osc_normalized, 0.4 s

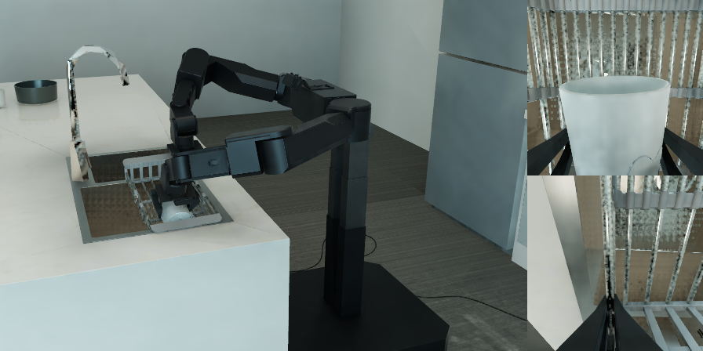R 547 -74 36, -3 -16 -99, 100 4 -3, 6. L 640 160 2, 2 -43 -90, -100 -5 0, 79. Base. Camera 957 1773 706, -32 -88 -34, -94 34 0

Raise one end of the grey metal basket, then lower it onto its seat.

[0.024, 0.032, 0.135, -0.074, -0.023, -0.005, 1.00, 0.000, -0.011, 0.056, -0.085, -0.006, -0.014, -0.35, 0.000, 0.000, 0.000]
